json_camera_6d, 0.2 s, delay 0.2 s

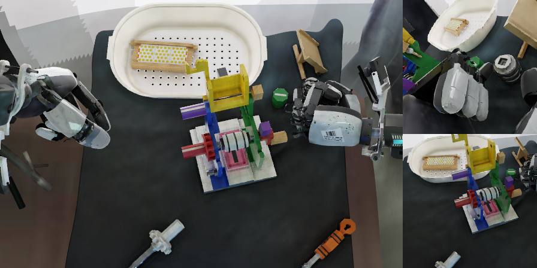R 220 -84 893, -17 -54 83, 97 -22 6, 42, tips 13 107 81, 16 40 87, 20 76 14, 36 76 4, 53 77 -6. L -152 -1 709, 98 10 20, -15 -37 92, 32, tips 43 -99 62, 39 -41 65, 22 -65 6, 36 -66 -10, 51 -64 -22. Camera 843, -2 -37 -93
{"right": {"position": [0.220, -0.084, 0.893], "rotation": [-0.149, -0.814, -0.561, 0.974, -0.219, 0.058], "gripper": 0.042, "thumb": [0.013, 0.107, 0.081], "index": [0.016, 0.040, 0.087], "middle": [0.020, 0.076, 0.014], "ring": [0.036, 0.076, 0.004], "little": [0.053, 0.077, -0.006]}, "left": {"position": [-0.152, -0.001, 0.709], "rotation": [-0.166, 0.922, 0.349, -0.146, -0.373, 0.916], "gripper": 0.032, "thumb": [0.043, -0.099, 0.062], "index": [0.039, -0.041, 0.065], "middle": [0.022, -0.065, 0.006], "ring": [0.036, -0.066, -0.010], "little": [0.051, -0.064, -0.022]}}

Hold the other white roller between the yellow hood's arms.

{"right": {"position": [0.216, -0.092, 0.899], "rotation": [-0.146, -0.817, -0.557, 0.974, -0.217, 0.063], "gripper": 0.042, "thumb": [0.013, 0.107, 0.081], "index": [0.016, 0.040, 0.087], "middle": [0.020, 0.076, 0.014], "ring": [0.036, 0.076, 0.004], "little": [0.053, 0.077, -0.006]}, "left": {"position": [-0.153, -0.001, 0.709], "rotation": [-0.166, 0.923, 0.348, -0.147, -0.372, 0.917], "gripper": 0.030, "thumb": [0.043, -0.099, 0.062], "index": [0.038, -0.042, 0.064], "middle": [0.022, -0.065, 0.006], "ring": [0.036, -0.066, -0.010], "little": [0.051, -0.064, -0.022]}}
